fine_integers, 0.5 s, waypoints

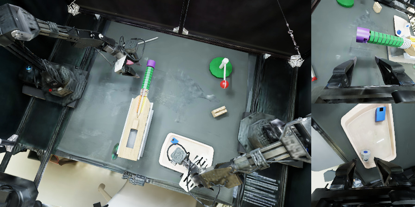R -218 -194 62, 6 8 -99, 90 -45 2, 53. L 144 138 76, -9 -73 -68, -96 -12 26, 60. Camera -204 -40 936, 24 7 -97, 26 -97 0
-21785,-19388,6228,-26355,-16343,-1453,5258,14421,13797,7626,18691,-14677,5348,6010

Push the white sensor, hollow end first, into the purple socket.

-21020,-18674,2593,-26276,-16657,-492,5364,14202,13871,7496,18652,-14684,5253,6046
